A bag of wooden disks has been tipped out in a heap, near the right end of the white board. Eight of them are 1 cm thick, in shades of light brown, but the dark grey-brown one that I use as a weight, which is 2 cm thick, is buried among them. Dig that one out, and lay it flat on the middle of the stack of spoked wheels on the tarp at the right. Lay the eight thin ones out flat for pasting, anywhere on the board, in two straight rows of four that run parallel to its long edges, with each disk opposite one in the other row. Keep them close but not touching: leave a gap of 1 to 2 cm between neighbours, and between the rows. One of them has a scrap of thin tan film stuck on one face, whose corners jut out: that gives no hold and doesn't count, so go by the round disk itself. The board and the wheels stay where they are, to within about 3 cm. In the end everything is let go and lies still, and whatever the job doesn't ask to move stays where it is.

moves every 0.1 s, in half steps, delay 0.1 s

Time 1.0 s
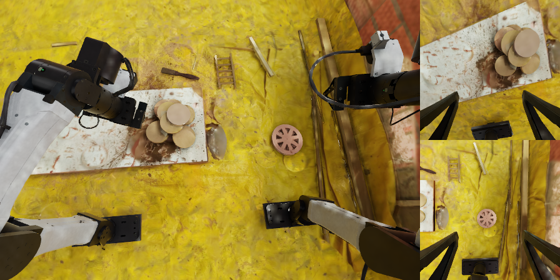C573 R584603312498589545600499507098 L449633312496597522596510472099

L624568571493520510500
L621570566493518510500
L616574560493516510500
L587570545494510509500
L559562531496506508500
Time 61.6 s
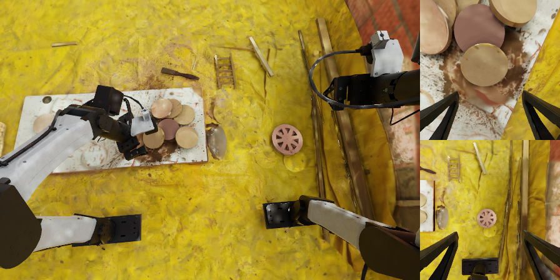C573 R584603312498589545600499507098 L447667302527596510542498409098

L520482523513496490500
L516482515510498493500
L516480511510500493500
L516480511508500494500
L512482509508500494500
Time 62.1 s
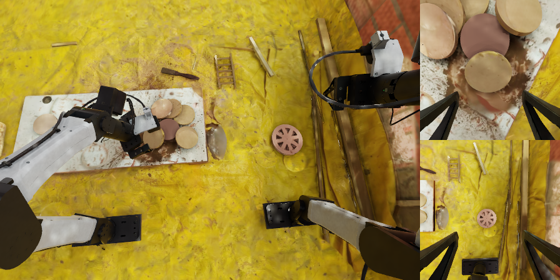C573 R584603312498589545600499507098 L448666304528595514545500411098

L509484506506500495500
L506488505
L504494502
hold
hold
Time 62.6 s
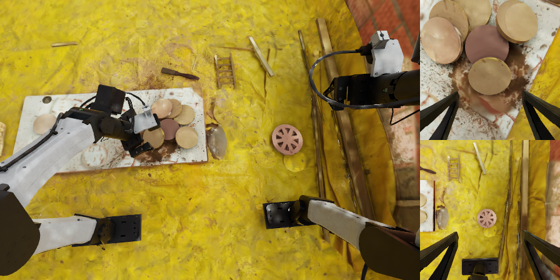C573 R584603312498589545600499507098 L449664305531594517545502411098

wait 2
L509516506
L518530511
L520540513
L512548509
L505544506
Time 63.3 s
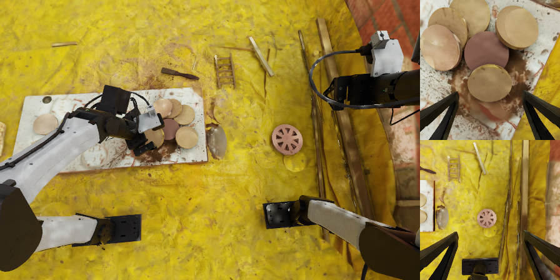C573 R584603312498589545600499507098 L452667306531593517544502410098

L502536506
L505538506
L505546504
L501540502
L497530500
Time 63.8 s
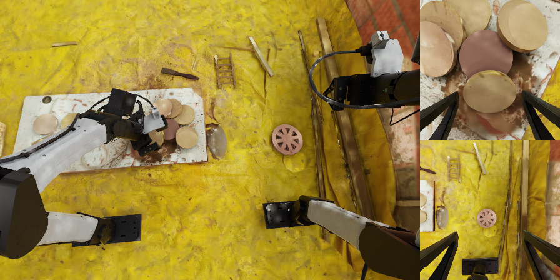C573 R584603312498589545600499507098 L454672307532593517544502410098

L494520502
L494518499
L493518498495498504496
L492518496495498504500
L492516496495498504495
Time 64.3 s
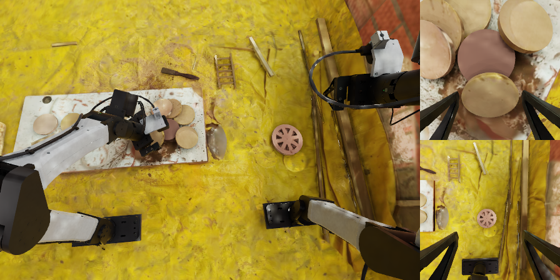C573 R584603312498589545600499507098 L454673308532593517544502410095

L495510496
L494506499500498503483
L496502501500498503484
L497500500500500500491
L497500500500500500493
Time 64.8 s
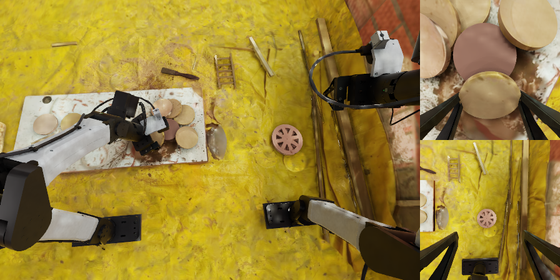C573 R584603312498589545600499507098 L454675307531594517545501411084

L498500501500500500493
L500500500500500500493
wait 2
L496486498
L495470496
L482446493500498503490
L468422491498496504490
L431416495499488506490
L397424493496484508504
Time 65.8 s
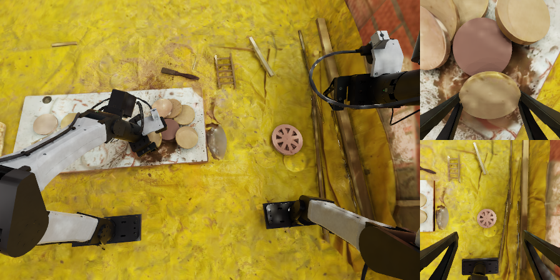C573 R584603312498589545600499507098 L450669306529595516548500412084

L360454478487478512500
L345476472482478516490
L339486469481476517490
L340488471480476520490
L338494472479476521504
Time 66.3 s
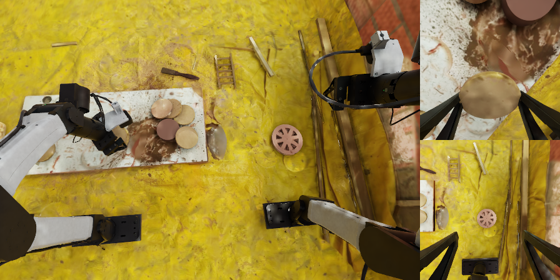C573 R584603312498589545600499507098 L418665303517598511566497425084

L338500472476476521500
L345506472479478519490
L354508473481482517490
L378514475482488513490
L395518481486492511504
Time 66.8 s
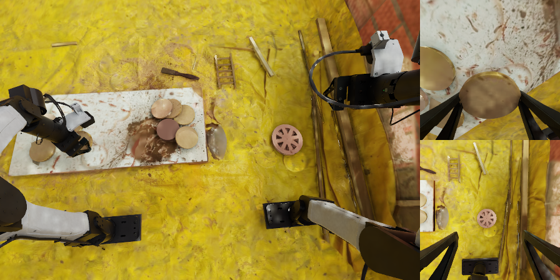C573 R584603312498589545600499507098 L387669299504600501580498440084

L432524486490498507500
L457530493495500504490
L477516500
L487506502
L493498500501502502504
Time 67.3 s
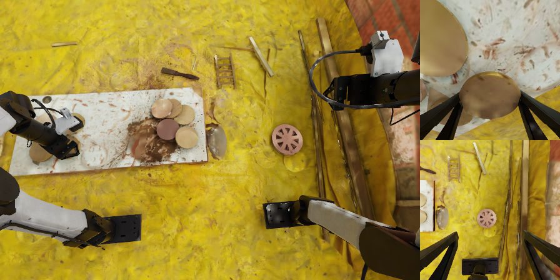C573 R584603312498589545600499507098 L378674298501600497581498442084

L496496498
L496496495500502500490
L498496494
L500496493
L501496494499500498504
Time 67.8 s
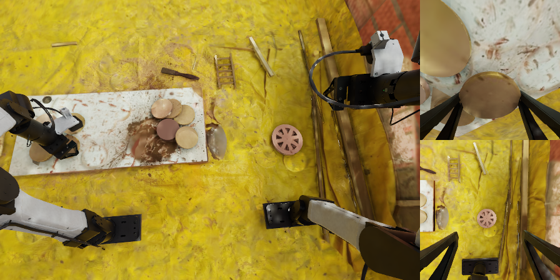C573 R584603312498589545600499507098 L378674298500600497581499441084

L502496496
L503496498499500498490
L503498498
hold
L500498500500500500504
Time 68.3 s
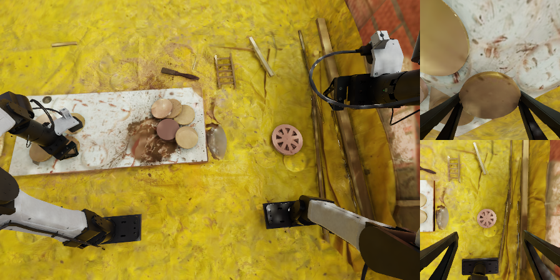C573 R584603312498589545600499507098 L378674297501600497581498441084

hold
L500508503500500500490
L501518504
L501520504
L501522504500500500504
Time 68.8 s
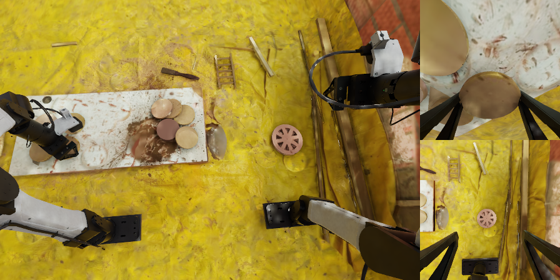C573 R584603312498589545600499507098 L378674297500600497581498441084

L502520503
L502518503500500500490
L502516503
L502516503
L501514504500500500504
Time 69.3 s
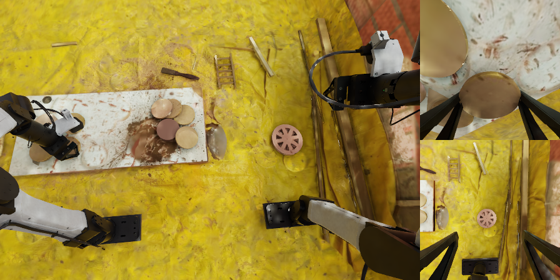C573 R584603312498589545600499507098 L378675297500600497581498441084

L502512503
L502508503500500500490
L501504502
L501502502500500500516
L500500500500500500516
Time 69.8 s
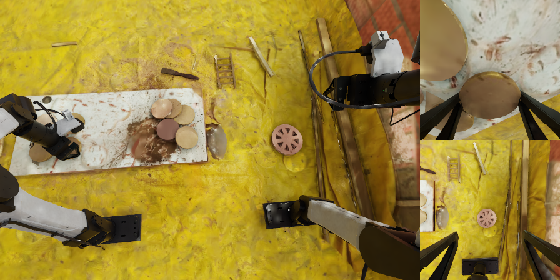C573 R584603312498589545600499507098 L378677297500600497581498441087

L502474499500500500512
L502450499
L504404499498506501500
L504358505502514506500
L546344508504524509500
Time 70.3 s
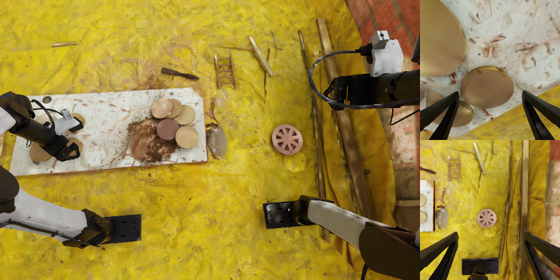C573 R584603312498589545600499507098 L378669298501600496580497440098

L591356501500534510500
L640406492494540509500
L656444490492540509500
L656478490492536513500
L652496488494534515500
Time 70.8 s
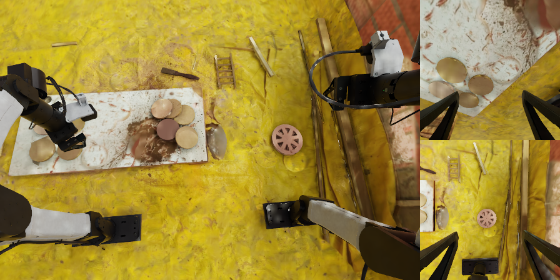C573 R584603312498589545600499507098 L404652302493600498559502419098

L648504493496534515500
L643504500501534517500
L640504506503532518500
L641512511502532516500
L642514518502532516500
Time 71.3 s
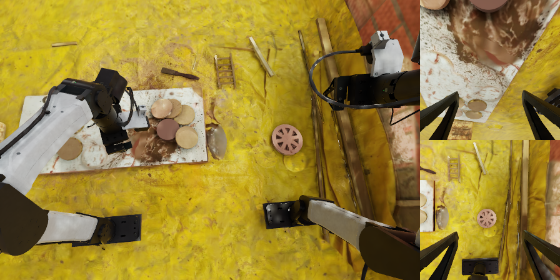C573 R584603312498589545600499507098 L437656301484599498529503404098

L644508524505532514500
L645506523505530514500
L646506520505528514500
L639512518502526513500
L631514514502522513500
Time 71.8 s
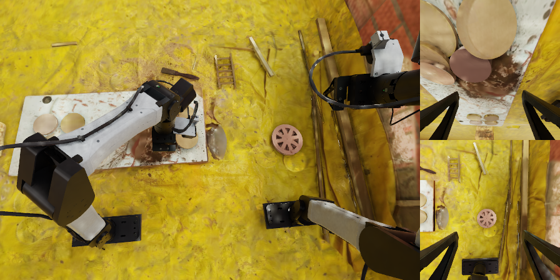C573 R584603312498589545600499507098 L471661305477597504503505400098

L596518510501514512500
L564518509501508512500
L522508503500502510500
L499496506500500507500
L490488503
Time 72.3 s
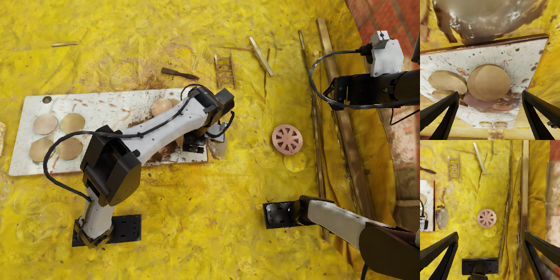C573 R584603312498589545600499507098 L486667306474596506494505400098

L492486503
L494486505
L494486505
L495486506
L496490505
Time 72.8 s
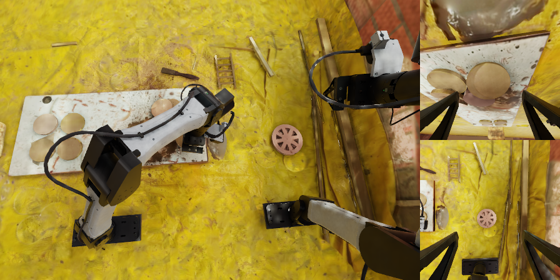C573 R584603312498589545600499507098 L486666306473596506494505400098

L497494502
hold
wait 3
L498512504
L496528508502504499500
L495536506
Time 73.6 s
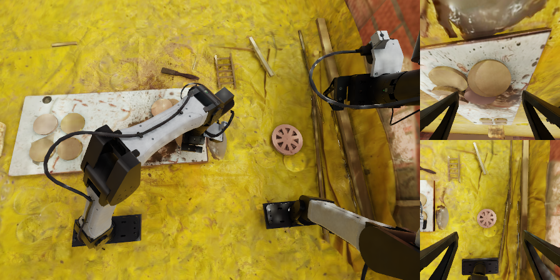C573 R584603312498589545600499507098 L485666307472596507494505400098

L491542504
L495536504
L499532506
L496534505
L492542503
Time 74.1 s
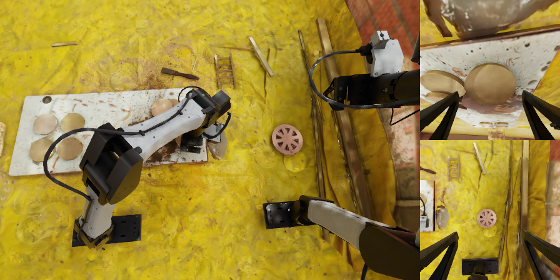C573 R584603312498589545600499507098 L484671307472596507494506400098

L491536502
L496526501
L501516502
L502514499
L500514497498502501496
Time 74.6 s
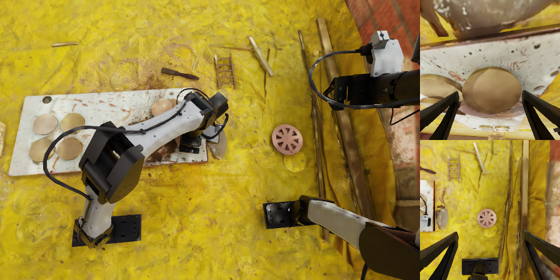C573 R584603312498589545600499507098 L483674308473596508494506400098

L499514496
L498512497498502501495
L498512497
L500508497498502501483
L502504499498502501484
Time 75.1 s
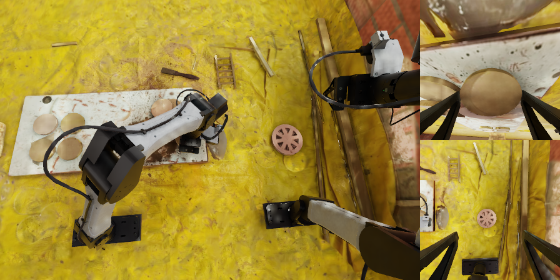C573 R584603312498589545600499507098 L482675308473596508493506400086

L502502499498500501491
L502502499498500501494
L502502499498500501494
L502502499498500501494
L502502499500500500504
hold
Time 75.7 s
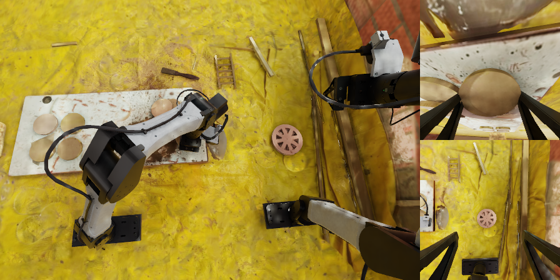C573 R584603312498589545600499507098 L482675308472596507493506400083

hold
L502486499
L503470498
L502442499500498500500
L499412498500496497500
L459408506501488494500
L415412507500482490500
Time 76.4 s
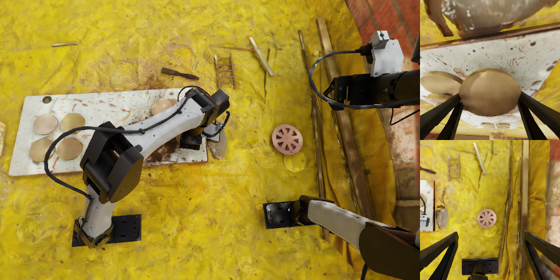C573 R584603312498589545600499507098 L483670308472596507493505400083

L366428516499474486500
L338442525503470480500
L337464531505470476500
L350480534507472472500
L361488538508474471500
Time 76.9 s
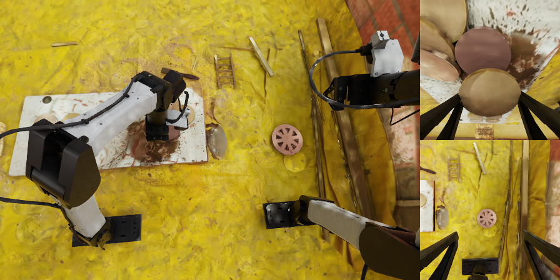C573 R584603312498589545600499507098 L450664312476597497517501402083

L365488540510474470500
L363488541513476470500
L363486541514476472500
L369490539513480475500
L378496538513484478500
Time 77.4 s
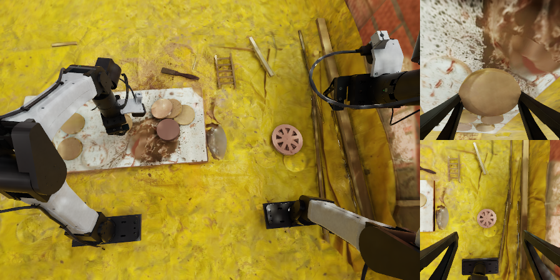C573 R584603312498589545600499507098 L417667318490599493541498409083

L399506539513490480500
L416516539511494484500
L450522530510498487500
L475524527510502490500
L494510522511504492500
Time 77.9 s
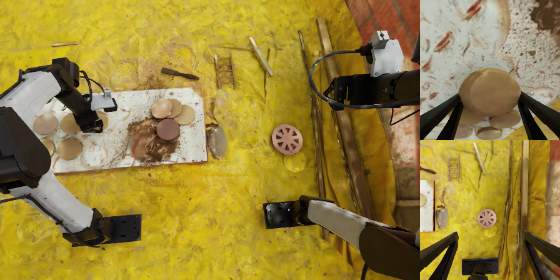C573 R584603312498589545600499507098 L399674321497600493548495412083

L502498519512502493500
L502488513511500494500
L503486510508500494500
L502486506508500494500
L502486506506500495500
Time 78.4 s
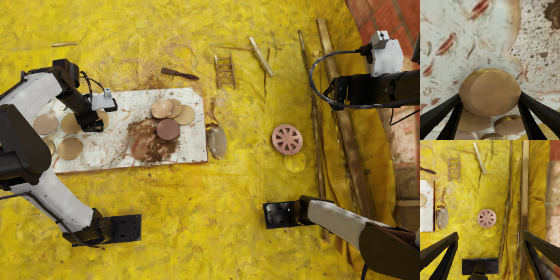C573 R584603312498589545600499507098 L399675323499600495546497411083

L502486506506500495500
L502488503
L502488503
L500488503
L498488501
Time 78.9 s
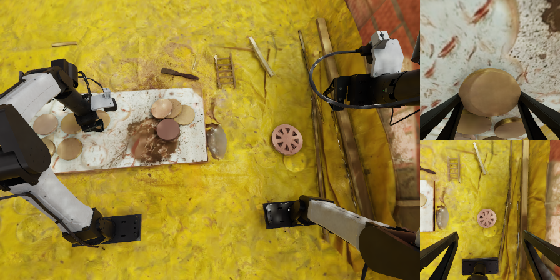C573 R584603312498589545600499507098 L399675323501600497546497411083

L498490501
L498494501
hold
hold
hold
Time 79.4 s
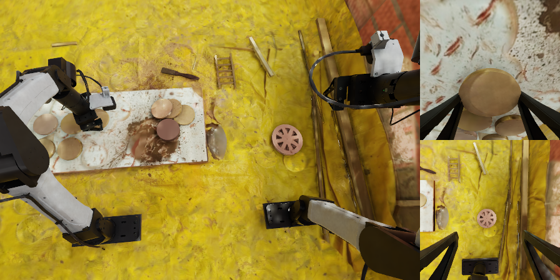C573 R584603312498589545600499507098 L399674324501600498546498411083

L502512499
L502524499
R478512501 L502526499
R456522501 L501522502
R417542503 L501516504
R394550505506504501500 L501514502
R377558510508510501500 L503514500
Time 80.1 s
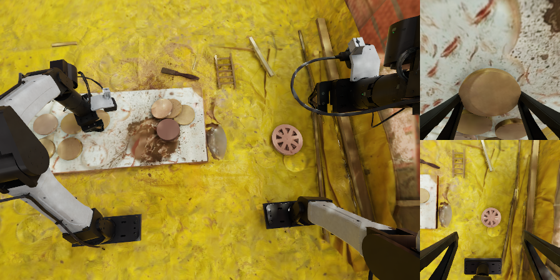C573 R571610311495591542599499515098 L399675324501600499546499411083

R375560517511516502500 L502514499
R374558523514520502500 L502514499
R373560528515522504500 L502514499
R371566532514524505500 L503514498
R369568532514524505500 L503514498
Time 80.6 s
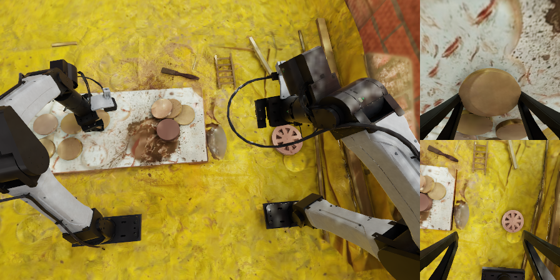C573 R541624311494590543598498517098 L399676324501600499546499411083

R366568532514522505500 L503510498497500500516
R363566528514520505500 L502506499498500501516
R363566528514518505500 L502476499498500501511
R359560529515518506500 L500450500
R353552531517516509500 L499426496506474495500
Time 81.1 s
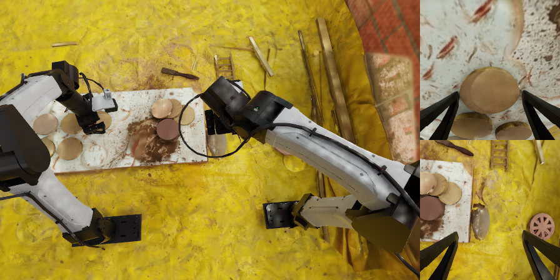C573 R513642312497590544599496514098 L399676323501600497546497411098

R352550530518514511500 L499408498516448491500
R355556527516514508500 L502404489523426487500
R357560526515512506500 L498406481526414485500
R363564524514512505500 L497424467525408483500
R372566520512510503500 L498440464527406482500
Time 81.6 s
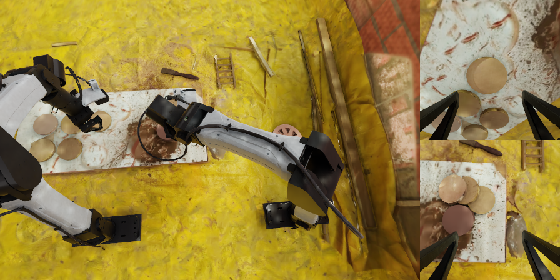C573 R481656315494587548599500512098 L400663319505600507576501435098

R404560515510510503500 L497450460528406481500
R431554512508508501500 L494450459531408484500
R472532509508508497500 L493456480527434489500
R488512511508508497500 L492464503521460494500
R500500510508506497500 L493474520516480498500
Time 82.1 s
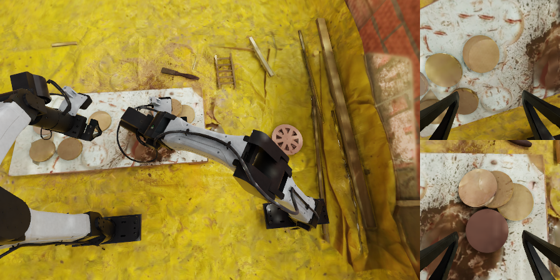C573 R467666316493586550599502510098 L400658310506598520597499476098

R503500508508506497500 L494484515512488499500
R506504505506504495500 L494484512510492500500
R505504504505504496500 L494484509510494500500
R504506502504502495500 L493484508508496501500
R503506500 L496486505506498501500
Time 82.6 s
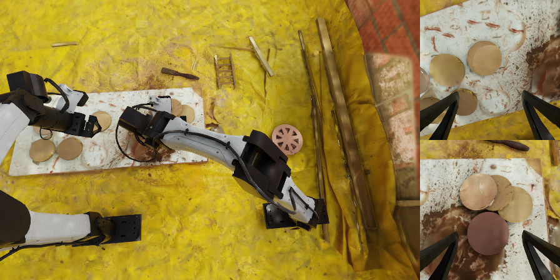C573 R467665317494585552600502508098 L400657311506597523598499481098

R503506500 L497490502
R503504500 L500494503
hold
hold
hold
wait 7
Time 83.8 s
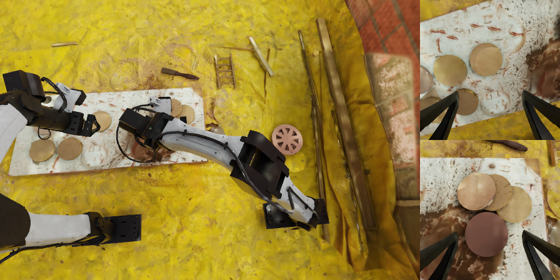C573 R467666317496585553600500508098 L400656312505597525598499481098

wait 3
R494506502
R490514503497500500500
R490526503
R494536499
R500536497
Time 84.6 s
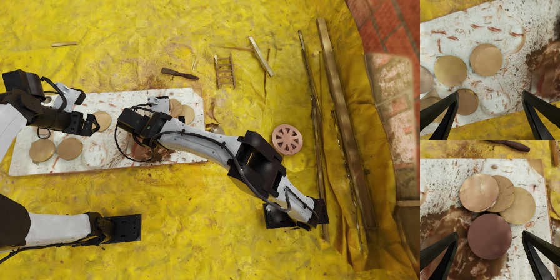C573 R466668318496585552600499508098 L400656312506597525598499481098

R500532497
R500534497
R501542494
R504544495
R505544494
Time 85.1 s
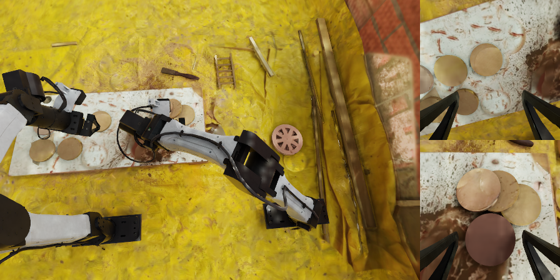C573 R466672318496585553600500508098 L400656312506597525598499481098

R505536494
R502526496
R500520497
R502518496
R504518495496500498495
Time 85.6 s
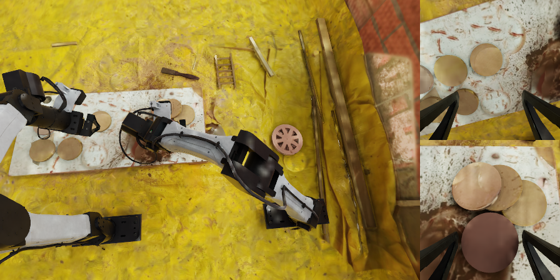C573 R466674318496585553600500508098 L400656312506597525598499481098

R504518495496500498495
R504518495496500498495
R504512495
R502506496500500500483
R499500498500500500484
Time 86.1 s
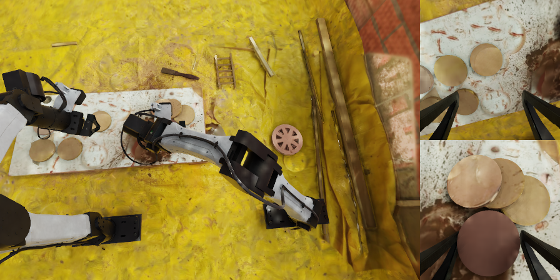C573 R466676317497586551600499508085 L400656312506597525598499481098

R498496501501500502492
R500496503500502500493
R500496500500500500492
hold
hold
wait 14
